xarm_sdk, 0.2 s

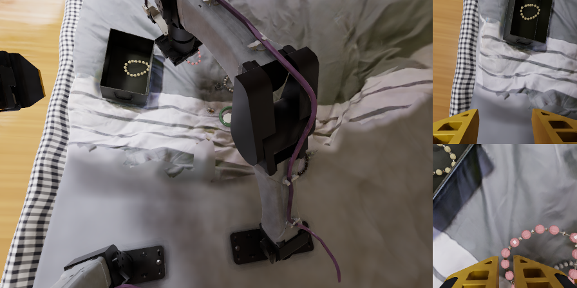R 490 -12 113, 35 5 -94, 50 -86 14, 7. L 277 217 318, 50 -1 -87, -1 -100 1, 39. Camera 72 -4 591, 32 -12 -94, -15 -99 8
right.set_servo_cartesian([490.1, -12.1, 113.4, 171.7, -18.7, 32.8])
right.set_gripper_position(62)
left.set_servo_cartesian([277.5, 217.4, 318.0, 179.5, -29.7, -0.5])
left.set_gripper_position(355)

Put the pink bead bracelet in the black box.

right.set_servo_cartesian([483.0, 52.0, 161.2, 169.4, -25.4, 55.6])
right.set_gripper_position(0)
left.set_servo_cartesian([277.6, 217.3, 317.8, 179.4, -29.7, -0.4])
left.set_gripper_position(345)
